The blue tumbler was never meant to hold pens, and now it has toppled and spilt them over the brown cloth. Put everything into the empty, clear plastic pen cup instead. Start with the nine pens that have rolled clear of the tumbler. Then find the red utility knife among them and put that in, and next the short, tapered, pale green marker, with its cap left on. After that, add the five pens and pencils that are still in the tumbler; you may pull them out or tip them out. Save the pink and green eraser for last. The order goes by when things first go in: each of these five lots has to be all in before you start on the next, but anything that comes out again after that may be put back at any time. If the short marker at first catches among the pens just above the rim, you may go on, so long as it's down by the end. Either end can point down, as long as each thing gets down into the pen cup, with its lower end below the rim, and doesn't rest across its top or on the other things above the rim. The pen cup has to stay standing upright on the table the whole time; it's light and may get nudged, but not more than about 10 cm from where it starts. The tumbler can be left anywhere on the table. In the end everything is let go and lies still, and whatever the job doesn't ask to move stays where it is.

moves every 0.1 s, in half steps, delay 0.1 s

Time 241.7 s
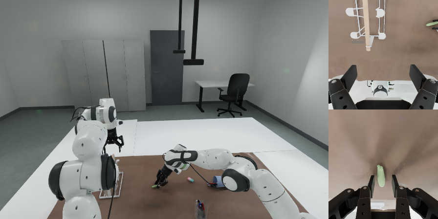C521 R483743491447583481531498405036e590649417 L417665477505599485599497511088e428609370

R490508505
R490508503
R492508503
R494506504
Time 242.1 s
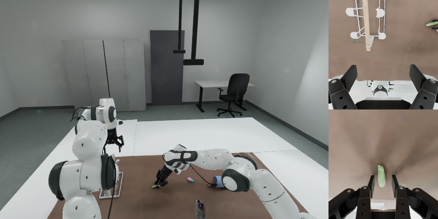C521 R483744491446582481532499405036e590650417 L417665477505599485599497511088e428609370

R496502506
R496498506
R496498506
R498498506
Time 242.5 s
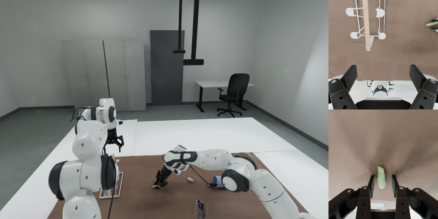C521 R482744491446582481532500405036e589650417 L417665477505599485599497511088e428609370

R498498504
hold
hold
hold
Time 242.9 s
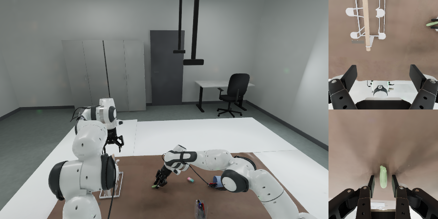C521 R481744492446582482532500405036e589651417 L417665477505599485599497511088e428609370

hold
hold
hold
hold
hold
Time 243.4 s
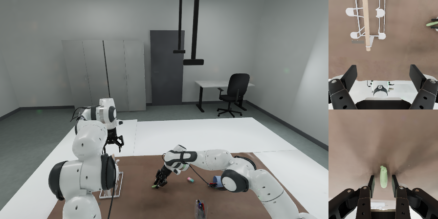C521 R482744492446582481532500405036e589651418 L417665477505599485599497511088e428609370

hold
hold
R502500500500502498464
R502500500500502498464
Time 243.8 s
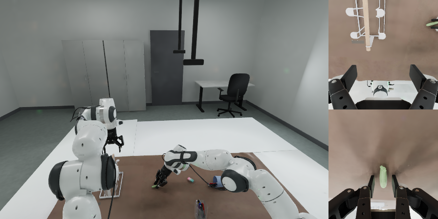C521 R482744492446582481533500405036e589651418 L417665477505599485599497511088e428609370

R502500500500502498464
R502500500500502498480
R502500500500502498487
R502500500500500498487
